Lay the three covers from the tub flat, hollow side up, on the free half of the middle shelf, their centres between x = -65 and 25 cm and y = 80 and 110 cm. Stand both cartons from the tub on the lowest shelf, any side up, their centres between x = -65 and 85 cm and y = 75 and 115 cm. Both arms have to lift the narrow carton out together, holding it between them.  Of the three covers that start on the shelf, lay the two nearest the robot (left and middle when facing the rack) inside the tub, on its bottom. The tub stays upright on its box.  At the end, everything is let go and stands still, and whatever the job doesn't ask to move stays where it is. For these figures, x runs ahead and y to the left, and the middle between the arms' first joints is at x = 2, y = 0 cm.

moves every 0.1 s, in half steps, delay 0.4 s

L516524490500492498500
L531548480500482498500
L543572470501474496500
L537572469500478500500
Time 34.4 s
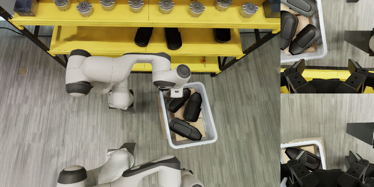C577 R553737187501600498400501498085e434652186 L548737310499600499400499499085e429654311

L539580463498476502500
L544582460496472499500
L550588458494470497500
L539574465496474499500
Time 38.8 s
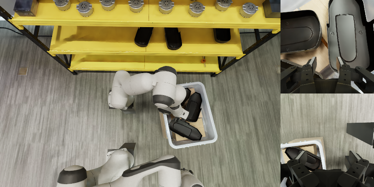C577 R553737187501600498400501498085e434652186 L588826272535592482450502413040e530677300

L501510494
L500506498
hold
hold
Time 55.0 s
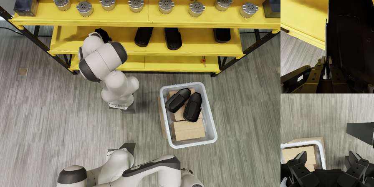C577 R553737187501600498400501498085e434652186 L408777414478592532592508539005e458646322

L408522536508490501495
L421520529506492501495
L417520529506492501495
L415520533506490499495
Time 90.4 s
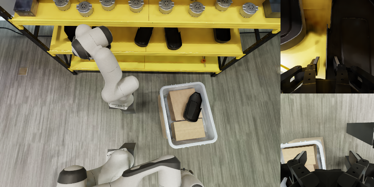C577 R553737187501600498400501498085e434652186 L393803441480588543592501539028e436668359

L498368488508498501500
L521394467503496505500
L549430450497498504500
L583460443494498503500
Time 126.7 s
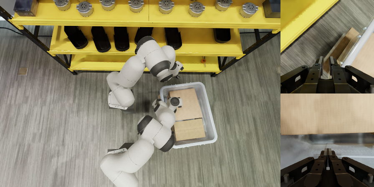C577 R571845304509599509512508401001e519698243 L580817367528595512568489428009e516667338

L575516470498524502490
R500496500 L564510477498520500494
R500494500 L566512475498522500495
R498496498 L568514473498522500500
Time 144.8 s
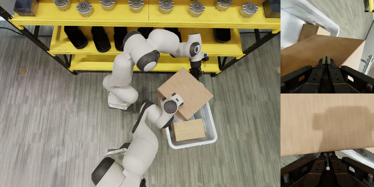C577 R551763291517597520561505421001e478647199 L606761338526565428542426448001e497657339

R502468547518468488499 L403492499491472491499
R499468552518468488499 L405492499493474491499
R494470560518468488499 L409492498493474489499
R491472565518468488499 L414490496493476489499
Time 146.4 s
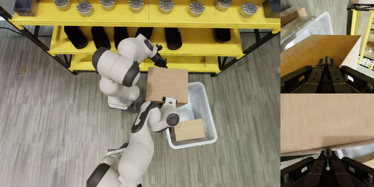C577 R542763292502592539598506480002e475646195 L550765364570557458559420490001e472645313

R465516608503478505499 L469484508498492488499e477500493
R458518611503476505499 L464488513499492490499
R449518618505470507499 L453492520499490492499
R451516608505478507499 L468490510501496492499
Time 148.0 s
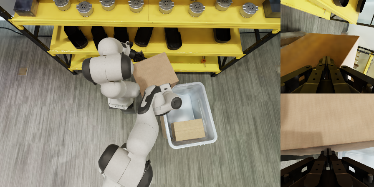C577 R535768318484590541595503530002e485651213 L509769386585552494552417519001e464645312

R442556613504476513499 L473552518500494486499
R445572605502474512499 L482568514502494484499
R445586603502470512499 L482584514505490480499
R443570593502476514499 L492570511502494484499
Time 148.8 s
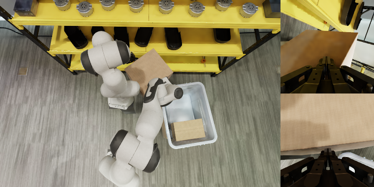C577 R535781331475590537585502552002e493661227 L493780390588547510543414528001e460647328

R440584566501490510499 L512604504508504487499
R440588566501492508499 L511610508510504487499
R436598566499494508499 L513618510512506488499
R437582564501494508499 L515604508510506489499e498608631
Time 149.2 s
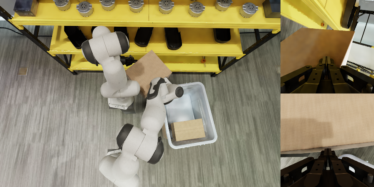C577 R536792333472590534582504557002e499668234 L492789390590540514536411527001e458652344

R435588564499494508499 L515612508510508489499e496622629
R435592562499492506499 L515618510510508489499
R433598563499490506499 L513628510512508489499
R433582561499492506499 L511614508511508491499
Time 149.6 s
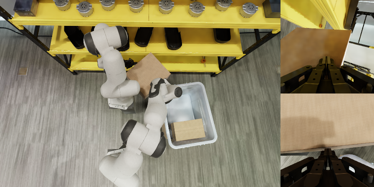C577 R537803334471590533580504559002e502674239 L491800390592535516530408525001e455662360

R430586567499490506514 L508620513511506491499
R427590573501488506500 L505622519511506491499
R425598578501486506500 L503630525514504490499
R427584575501488506491 L503614521513504492499
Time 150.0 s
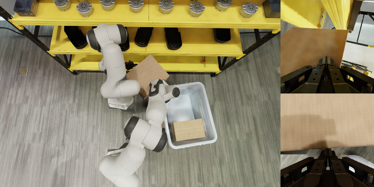C577 R536815334472591530579504561002e505681243 L491811392594529516525406522001e453675373

R420584582503490505506 L498614528513500492499
R413584589506490503507 L493614537513498494499
R404588596506490501517 L487616547515496494499
R410568584506492503505e495584536 L493598535513498496499
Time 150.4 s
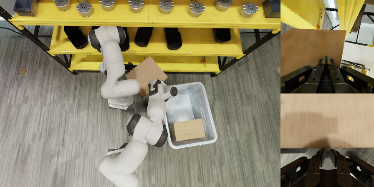C577 R534826336471591528576505564015e507690247 L490822394596524517520404518001e449689381

R419554574503494505500e496572528 L501582524510500497499
R418552580505494507517 L496582530510496497499
R414554593507496507517 L490584543512494498499
R406562608509494507516 L480592558513490496499
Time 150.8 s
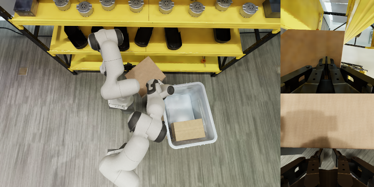C577 R531836341472592527574503568022e508699252 L487832400596519521516403516001e445701386

R410556595507496507500 L488582545512494498499
R414552581505498507500 L494576531510496497499
R412554585505498507517 L495576538508494497499
R406558596507496507517 L491578551508490497499
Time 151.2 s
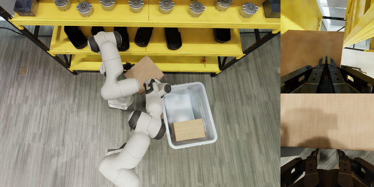C577 R527842347472592528571500571037e508706254 L483838405596516525513402514001e441710387

R398564609509494507516 L485584567508486497499
R404554594507496509500 L491574551506490497499
R413546573505498511500 L500566532506496497499
R411550574506502513515 L505566537506496497499
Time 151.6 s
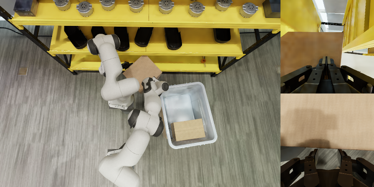C577 R524848354471591530569498572046e506714257 L479844411594513530510401511001e437717387

R403552586510504516515 L505572553506492497499
R396556595512506516515 L503576565506490497499
R394560598516510518507 L508578572506492497499
R396560595517514521505 L513578568506496499499
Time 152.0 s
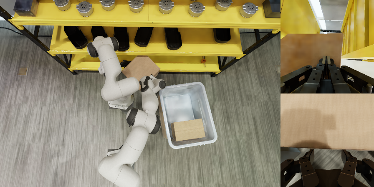C577 R520854362472590533568495573056e503725260 L475848419592511536508401508001e434724386

R409548576515514520500 L519570549
R419536563515514520500 L530564534
R428524557516516518500 L535560525
R431516549512514518500 L525558524
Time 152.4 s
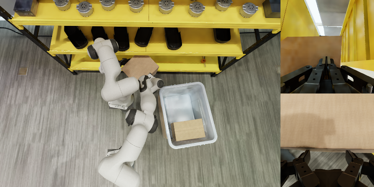C577 R515859370470587538570493571074e501735260 L473852429590508542506400506001e433730386

R432512541510510516500 L517560523
R435512535506506513500 L509560521
R437512530504506513500 L505560519
R440512526505504511500 L508556513
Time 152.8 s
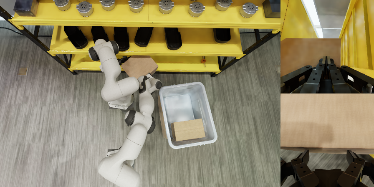C577 R512864375469584545574492567076e498746259 L473855436590506543504400505001e433735385

R440514522503504510500 L506554515
R441516520503504510500 L504550517
R441516520503504510500 L500548518
R441518518501502510500 L497546522
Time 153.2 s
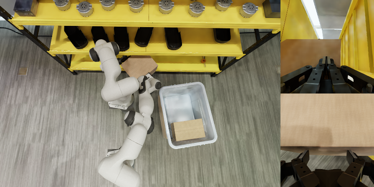C577 R511865378468582547576492565076e497750259 L473857439590506543504400505001e434737385

R443520516501502510500 L497544520
R445520515501502510500 L498544516e503544492
R446520511499502510500 L500542512e503540492
R446520509499502510500 L501540510
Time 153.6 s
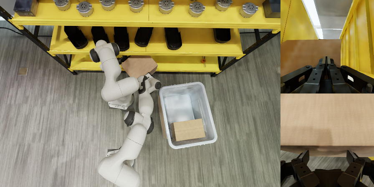C577 R511865379468582548576491565076e497751259 L472858440590506543504400505001e434739385

R446518509498502512500 L503536510
R446518509498502512500 L503534510
R454514510499502508500 L505530509
R468504514 L507520505
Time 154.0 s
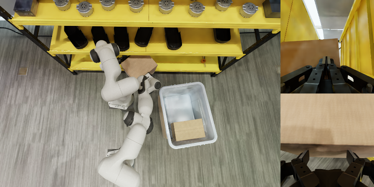C577 R510865379468581549576491565076e496752258 L472859441590506543504400506001e434741385

R478494515 L510514501
R482492512 L512508500
R484492510 L514504500
R483492508 L514502500
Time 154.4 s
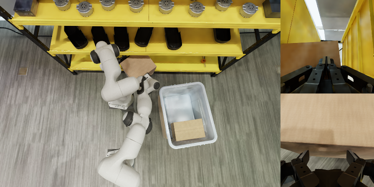C577 R506868379466581548577494564076e494755258 L471862442590508543506400506001e433743384

R483492508 L514502500
R483490510 L512502500
R483490510 L512502500
R483492508 L512502500
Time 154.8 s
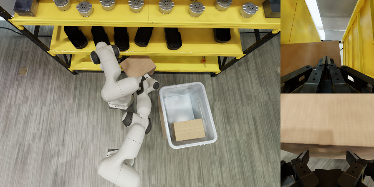C577 R506868379466581548577494563076e493756258 L470863442590507543506400505001e433744384

R483492508 L512502500
R483492508 L512502500
R483492508 L512502500
R483492508 L512504500
R483492508 L512508500
R483492508 L503504510502502500499
R483492508 L491500521502498500499
R483492508 L479498537502494502499
R485492508 L469496548499490504499
R489494505 L466496554499488504499
R496496501 L473494549501488504499
R505500497 L475494549502488502499
R511500495 L475494549502488502499
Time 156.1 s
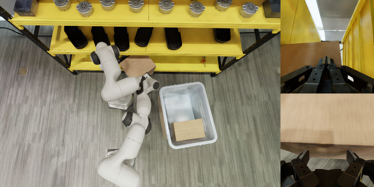C577 R505868380466580549577494564076e493756258 L469864444590508544506400506001e433745383

R513500496 L473494551502486502499
R513502496 L471496550501486504499
R513502494 L467496552501484504499
R513504494 L464496554501484504499
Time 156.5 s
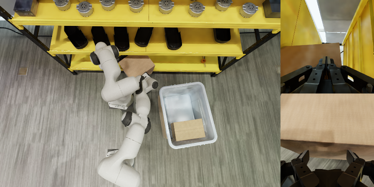C577 R502867381465580549576495564076e492756258 L467864447589509545506400507001e432745383

R511504493 L464494556503484505499
R509504493 L465494552503484505499
R505504495 L469494548503486505499
R501504496 L472494543504486503499
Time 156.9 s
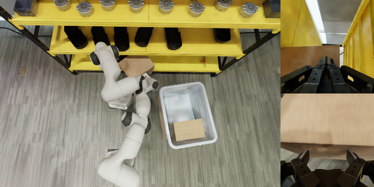C577 R502867381465580549576495564076e492756258 L466864448588510546507401508001e432745383

R499504496 L474494539504486503499
R497504495 L476496539504488503499
R496502497 L477496537504488503499
R496502497 L477496537504488503499
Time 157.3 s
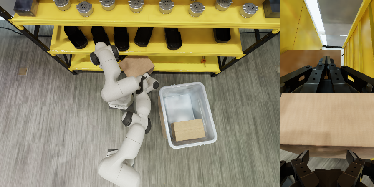C577 R504867381465580549577494564076e492756258 L464863450587510548507401508001e432745383

L479496531502490502499
L487498520502494502499
L493500509
hold
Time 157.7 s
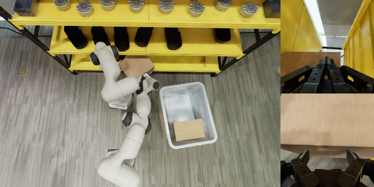C577 R504867381465580549577494564076e493756258 L463863452586510550507401508001e432745383

hold
hold
hold
hold
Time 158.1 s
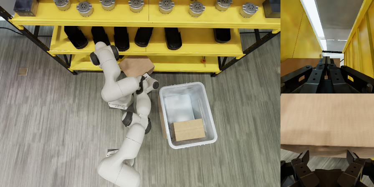C577 R504868380465580548576495564076e493756258 L461863456584510553508401507001e432745383

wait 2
L489500490
L478500483
L457498464
L439496447
L445492448
L442490437
L443488430502506498499
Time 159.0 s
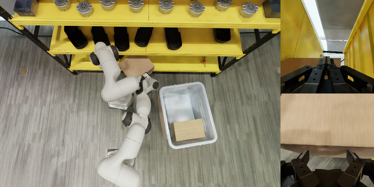C577 R503867380465580548576495564076e493756258 L460864455584511553509401508001e431746382

L449486428502508498499
L444486424502508498499
L442486421504508499499
L446486424504508499499
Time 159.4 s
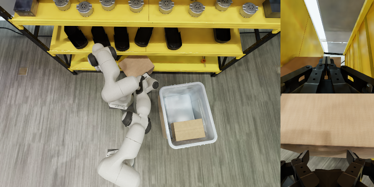C577 R503867380465580548576495564076e493756258 L449864450582512555508401509001e427746380

L444486422504508499499e450492467
L442486421504508499499e450494465
L446484426504508499499
L441484427506508499499
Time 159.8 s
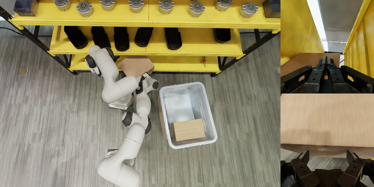C577 R503867380465580548576495564076e493756258 L439864441582512555508401509001e422746377

L439484427504508499499
L445488432504510499499
L474498442491504493499
L502510454478496487499e480492483
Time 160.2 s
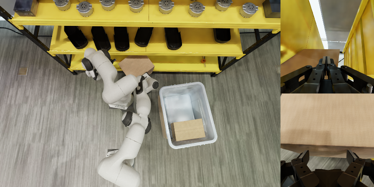C577 R503867380465580548576495564076e493756258 L429864432582512556508401510001e416746373

L526518459466492481499e487484492
L539522463460488480499
L541520463456486480514
L539514467456482480500
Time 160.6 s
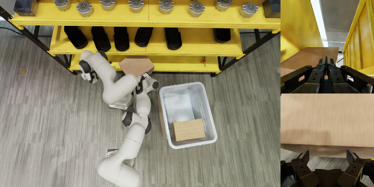C577 R503867380465580548577495564076e493756258 L420863425581512557507401512001e412746369

L534508470454480480516
L532502474454478480505
L532498474454478480517
L534496472452478481514
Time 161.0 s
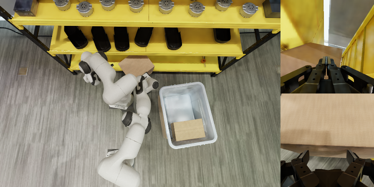C577 R503867380465580548577495564076e493756258 L424869419579516559497405531008e412746368

L538494471452480481528
L543492468452480481516e502438516
L545490464452482481526e502438516
L544486462452482481514
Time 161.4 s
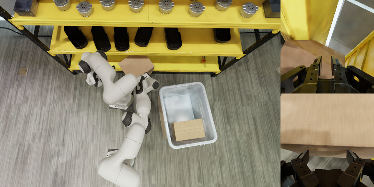C577 R503867380465580548577495564076e493756258 L427874415575522563483415550025e412745369

L542482459452482481526
L542480457452482481514
L546476456452484481522
L551474455452484481510
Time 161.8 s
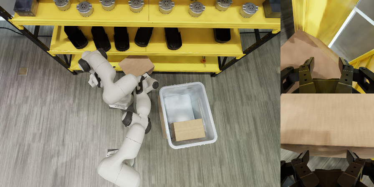C577 R503867380465580548577495564076e493756258 L431877410571530564469431566055e412741371

L557470455452486479509
L559468456452486479500
L547470468466490485500
L544470472469492488500
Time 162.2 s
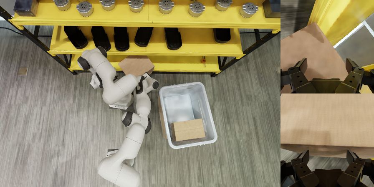C577 R503867380465580548577495564076e493756258 L436878404568537563456452576080e413736372

L540470475471492490500
L540470475471492490500
L535472481477496491500
L533470482481496493500
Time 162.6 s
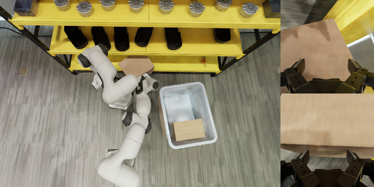C577 R503867380465580548577495564076e493756258 L442877398568543559447474581084e415732375

L530472486483498494500
L528474486483498494500
L530474486485498494500
L530474486485498494500
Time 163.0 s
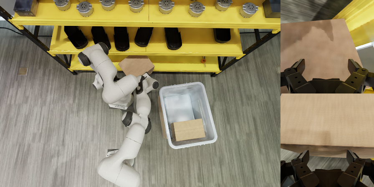C577 R503867380465580548577495564076e493756258 L445876395568547556443487581084e417729376

L530474486485498494500
L526476489488500496500
L521476493492500499500
L517476496
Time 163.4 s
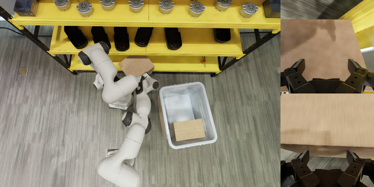C577 R503867380465580548577495564076e493756258 L447876393569548554441495580084e418728377

L514476498
L514476500
L514478500
L512480500
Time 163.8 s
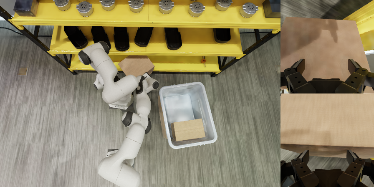C577 R503867380465580548577495564076e493756258 L449876391569549553440500580084e418727377

L510484499
L504490499
hold
hold
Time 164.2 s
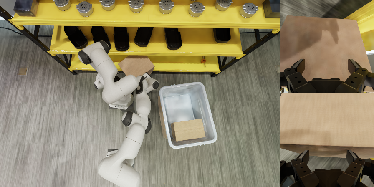C577 R503867380465580548577495564076e493756258 L450874391569550552440500580084e419726378

L498506500
L498506500
L498506500
L498506500
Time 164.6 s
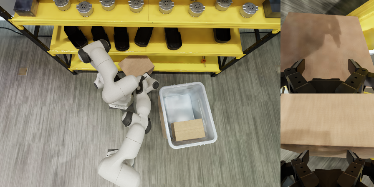C577 R503867380465580548577495564076e493756258 L451872391569550551440501580084e420723378

L498506500
L498506500
L498506500
L498506500
L518508513
L537510527
L560510547504500499500
L575508559
L560508545
L562506549504504499500
L563506553505502497500
